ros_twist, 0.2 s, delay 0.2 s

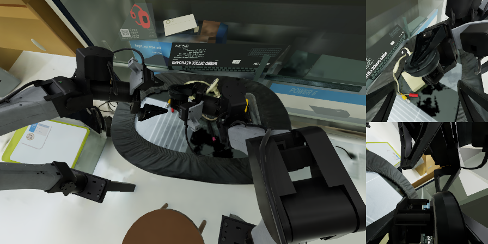R 336 7 166, 10 100 -3, 54 -3 84, 60. L 319 44 191, 35 -77 -53, -91 -41 -1, 97. Camera 90 -143 612, 35 22 -91, 26 -96 -13

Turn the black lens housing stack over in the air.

right_twist: {linear: {x: 0.000, y: 0.000, z: 0.000}, angular: {x: 0.16, y: 1.86, z: -0.03}}
right_gripper: {position: 0.019}
left_twist: {linear: {x: 0.004, y: 0.001, z: 0.000}, angular: {x: -0.02, y: 0.00, z: 0.00}}
left_gripper: {position: 0.098}
